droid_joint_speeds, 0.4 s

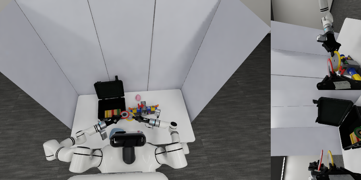R joints 12 115 -88 -51 117 80 -28, 336 -27 283, 29 96 0, 1 0 -100, 3. L joints -15 -73 146 90 164 -37 -129, 337 75 316, 49 -86 -13, -24 1 -97, 3. Camera -125 -44 1376, 56 -1 -83, -4 -100 -2

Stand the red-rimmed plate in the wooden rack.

[0.00, 0.00, 0.00, 0.00, 0.00, 0.00, 0.00, 1.00, 0.10, 0.06, -0.16, 0.21, 0.13, 0.25, -0.27, 1.00]
